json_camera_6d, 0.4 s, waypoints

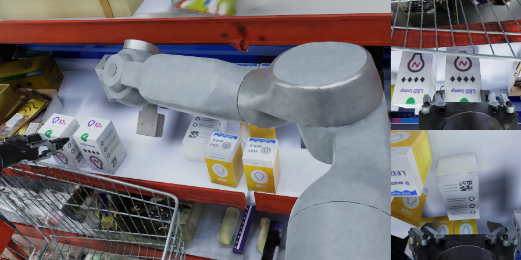R 25 -53 958, 42 11 90, -89 -17 43, 93. L -321 17 972, 45 -24 86, -90 -15 42, 61. Camera 705, -20 -71 -68
{"right": {"position": [0.025, -0.053, 0.958], "rotation": [-0.199, 0.980, -0.026, -0.886, -0.168, 0.433], "gripper": 0.093}, "left": {"position": [-0.321, 0.017, 0.972], "rotation": [-0.026, 0.959, 0.284, -0.895, -0.148, 0.421], "gripper": 0.061}}

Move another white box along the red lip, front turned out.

{"right": {"position": [0.027, -0.054, 0.959], "rotation": [-0.198, 0.980, -0.023, -0.884, -0.168, 0.436], "gripper": 0.094}, "left": {"position": [-0.322, 0.018, 0.973], "rotation": [-0.029, 0.958, 0.286, -0.896, -0.152, 0.418], "gripper": 0.056}}
